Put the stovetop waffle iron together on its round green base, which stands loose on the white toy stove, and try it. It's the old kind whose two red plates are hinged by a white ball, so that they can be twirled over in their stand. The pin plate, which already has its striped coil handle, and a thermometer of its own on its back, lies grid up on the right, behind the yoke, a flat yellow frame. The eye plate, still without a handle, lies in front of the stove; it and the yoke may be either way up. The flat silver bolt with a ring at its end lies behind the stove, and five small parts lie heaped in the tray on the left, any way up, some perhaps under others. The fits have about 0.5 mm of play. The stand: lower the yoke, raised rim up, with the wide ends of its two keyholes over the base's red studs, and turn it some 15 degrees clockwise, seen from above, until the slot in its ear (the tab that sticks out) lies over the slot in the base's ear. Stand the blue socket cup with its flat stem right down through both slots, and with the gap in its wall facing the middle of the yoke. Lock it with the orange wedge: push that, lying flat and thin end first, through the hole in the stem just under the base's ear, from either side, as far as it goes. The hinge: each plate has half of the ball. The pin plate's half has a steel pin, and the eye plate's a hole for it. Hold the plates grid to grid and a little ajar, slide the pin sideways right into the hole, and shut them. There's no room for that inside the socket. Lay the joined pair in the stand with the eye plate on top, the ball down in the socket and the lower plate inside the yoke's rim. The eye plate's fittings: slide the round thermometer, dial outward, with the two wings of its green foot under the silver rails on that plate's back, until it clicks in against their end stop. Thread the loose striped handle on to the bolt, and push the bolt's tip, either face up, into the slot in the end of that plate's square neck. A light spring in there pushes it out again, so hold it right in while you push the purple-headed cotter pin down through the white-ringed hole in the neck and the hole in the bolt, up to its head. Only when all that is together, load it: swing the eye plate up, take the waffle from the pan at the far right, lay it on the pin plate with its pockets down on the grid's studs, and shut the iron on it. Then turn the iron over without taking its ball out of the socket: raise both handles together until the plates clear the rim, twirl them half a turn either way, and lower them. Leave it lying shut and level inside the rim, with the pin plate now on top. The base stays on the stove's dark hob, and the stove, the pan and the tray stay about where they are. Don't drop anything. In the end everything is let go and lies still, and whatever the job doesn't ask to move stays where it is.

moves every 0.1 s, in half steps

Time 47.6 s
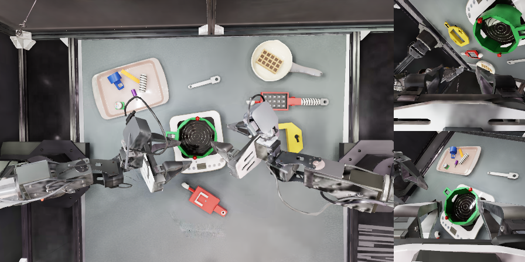C594 R504650243427562530435453440056 L485644234585551515452560565055

R514498517500508496500
R531494534501516489500
R548504549499522482500
R557510557497524479500
R547508550497522483500
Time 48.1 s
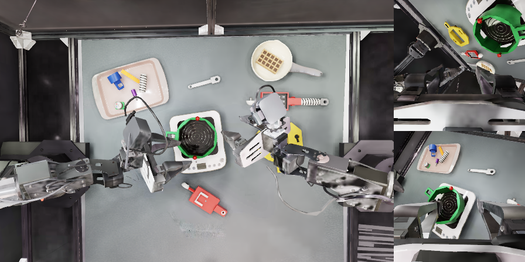C594 R513655250440571537423462449056 L485644234585551515452560565055

R548512544495520482500
R552514540491520481500
R548510535492518483500
R552516531489518482500
R557522524486516478500
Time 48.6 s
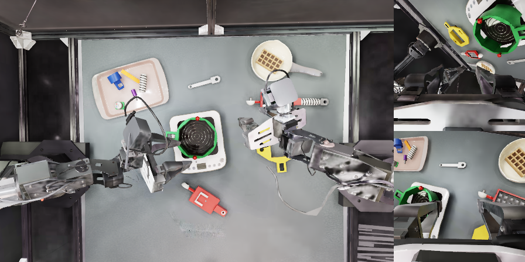C594 R525661256458583538412473462056 L485644234585551515452560565055

R546516519489514482500
R551520515485514480500
R558526509482514476500
R544520509486512483500
R547520502482512483500
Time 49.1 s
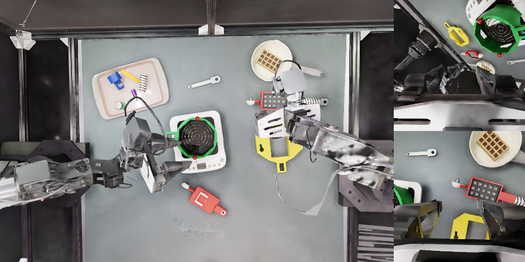C594 R537667257476592530405485473056 L485644233585551515452560565055

R556526493475510478500
R544518496482508483500
R544516491479510484500
R549520479471508482500
R558522470464510479500
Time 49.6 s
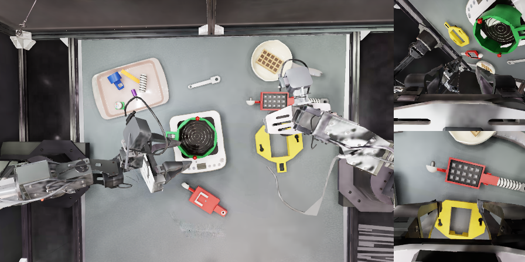C594 R549673253493599513402495480056 L485644233585551515452560565055

R557520467461510480500
R552514460459508483500
R547512456458508485500
R541508453457508489500
R537506449456506491500
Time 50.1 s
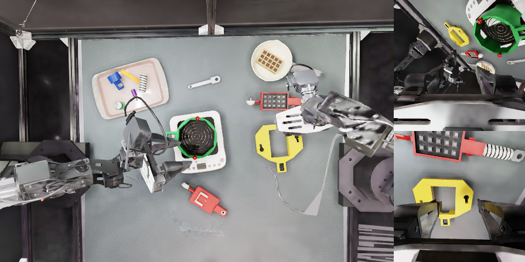C594 R560676244505598482401502485056 L485644233585551515452560565055

R531504448454508494500
R526504448453508496500
R517518457461506499500
R512528470470506499500
R507528479480506500500
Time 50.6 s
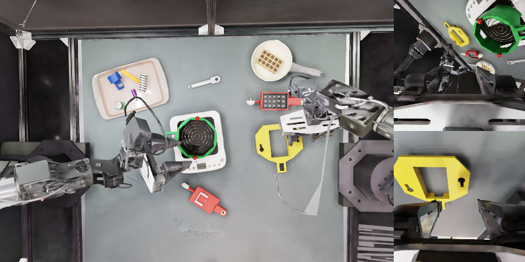C594 R564680235506589455401500487056 L485644233585551515452560565055

R505526489489504499500
R504524495
R503520499
R503518499
R503516499
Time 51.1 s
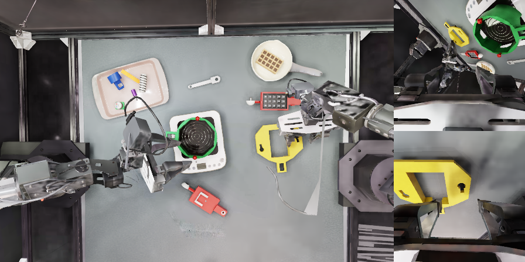C594 R564684234505588453401500488056 L485644233585551515452560565055

R503516499
R504516500
R505512498
R505506498
R503502497
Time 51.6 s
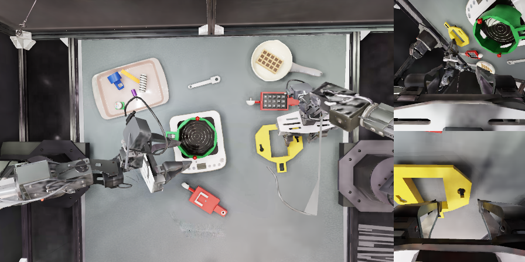C594 R564687234505588453401500488056 L485644233585551515452560565055

hold
R503500499
hold
R505498498
hold
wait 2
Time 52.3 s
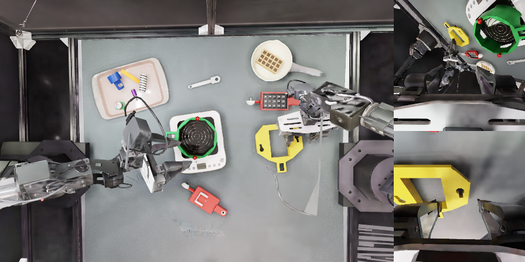C594 R564687233505588452401500489056 L485644233585551515452560565055

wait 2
R494506504
R492512503500502500500
R489514504
R491516505
R494516504
R493518506
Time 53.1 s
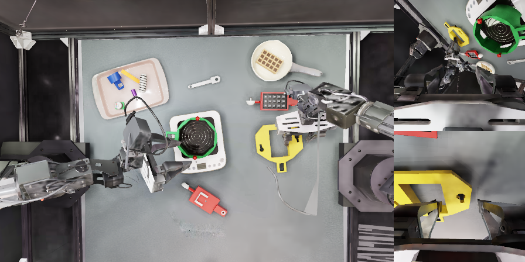C594 R564690234505588452401500490056 L485644233585551515452560565055

R494514504
R494508504
R497504503
R495502502501500503460
R497504503501500503460
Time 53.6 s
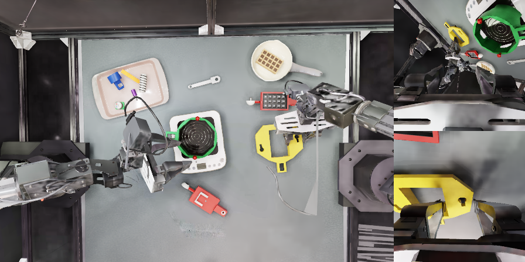C594 R563691234504588452401499490041 L485644233585551515452560565055

R497502503502502501460
R497502503500502500461
R500502500500500500461
R499502502500500500461
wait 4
R494476499504498502490
R488452497506496505490
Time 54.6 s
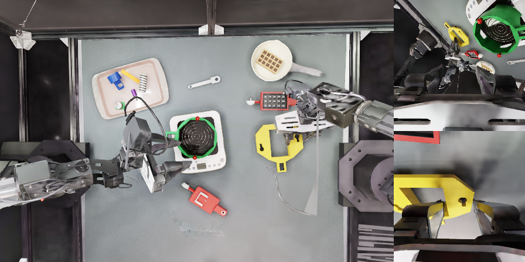C594 R563690234504588453401499490040 L485644233585551515452560565055

R476442489518488513490
R464446483528480520490
R462462478533476524490
R464472477533476524490
R466480484532478526490
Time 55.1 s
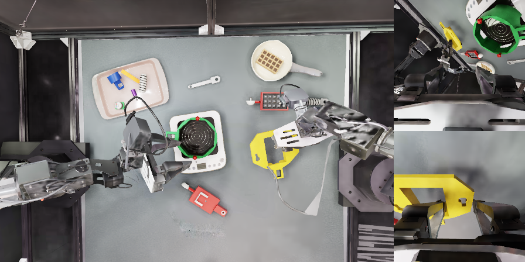C594 R556682232495596472404488476040 L485644233585551515452560565055

R466484489532478526490
R466486493531478528490
R461486493532478530490
R460486497532478530490
R457486498530478529490
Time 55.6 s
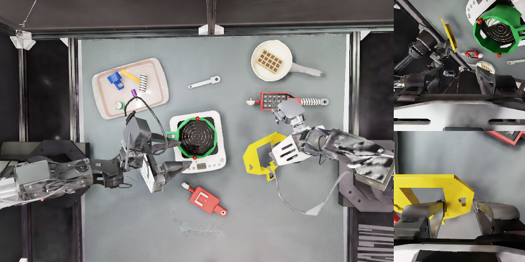C594 R548679231477597493413476457040 L485644233585551515452560565055

R455482501530480531490
R453480502530480531490
R453478501530478531490
R452478500529478533490
R452474500529478533490
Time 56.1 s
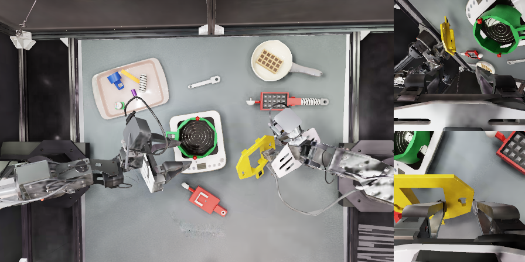C594 R538675233455589508427469440040 L485644233585551515452560565055

R449472501528478535490
R447468500528476535490
R450468499528476535490
R449464496528476535490 L508478497507500499491
R451464493526476534490 L515458496512500497491
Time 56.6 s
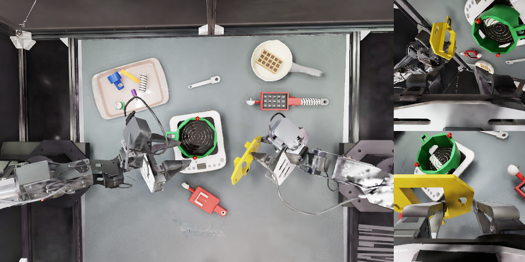C594 R527669234433572516446466423040 L485643234584552517451558565050

R450462490526476534490 L533446482524508500485
R453466487524474533490 L543444474531514505489
R454466485524472533490 L549460461529518513486
R457470483525472531490 L548478454523518517491
R460470482524472533490 L545492446519520520489
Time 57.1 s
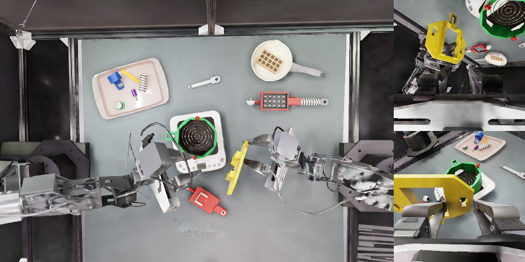C594 R517661232414550513470471409040 L493637227581556518456537582028

R462470482522474534490 L543498441519524520493
R468474483520472533490 L542504438515526520491
R472476485518472533490 L542508433513528519494
R479482484514474531490 L540516437510526516500
R483486484512476527490 L539518443508522512500
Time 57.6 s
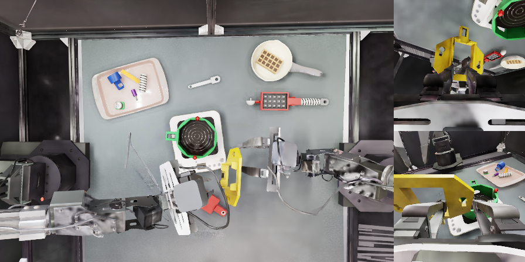C594 R510656229404526500495480402040 L501641213573568510470519593018

R489490486510480522490 L537514453507518510500
R493494490507488514490 L524504472505510504500
R496496494505488513490 L523502484
R498498495502486514490 L526502492501504498500
R498496499501488516490 L527504495
